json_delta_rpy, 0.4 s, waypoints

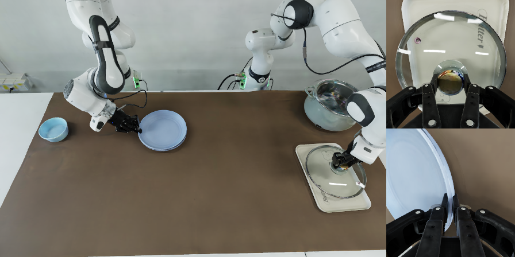R 438 -247 47, -5 56 -82, 5 -82 -57, 7. L 651 587 93, -1 4 -100, 4 -100 -4, 46. Camera 1043 -36 899, -58 4 -81, 3 100 2

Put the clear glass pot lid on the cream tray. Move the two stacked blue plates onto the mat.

{"right": {"position": {"x": 5.7, "y": 5.7, "z": -9.7}, "rotation": {"roll": 0.7, "pitch": -0.1, "yaw": 0.2}, "grip": 0.00}, "left": {"position": {"x": 4.8, "y": -4.6, "z": -20.1}, "rotation": {"roll": -2.5, "pitch": -0.4, "yaw": 2.4}, "grip": 0.07}}
